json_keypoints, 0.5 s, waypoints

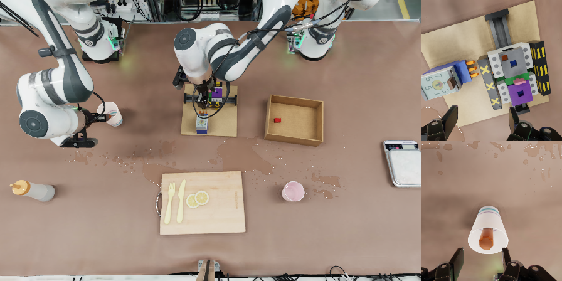R 445 -416 182, -47 0 -88, 1 -100 0, 52. L 349 18 147, -1 19 -98, -94 34 7, 66. Camera 860 27 1056, -34 -1 -94, 0 100 -1
{"right": {"points": [501.5, -415.7, 288.1, 444.8, -380.6, 182.2, 445.4, -452.1, 182.2]}, "left": {"points": [349.6, -4.5, 264.6, 308.6, 32.7, 149.8, 389.0, 3.3, 143.6]}}

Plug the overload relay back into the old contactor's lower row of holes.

{"right": {"points": [501.5, -415.9, 288.1, 444.9, -380.5, 182.2, 445.4, -452.2, 182.2]}, "left": {"points": [409.5, -13.0, 267.1, 370.2, 34.6, 155.6, 416.9, -36.0, 142.0]}}
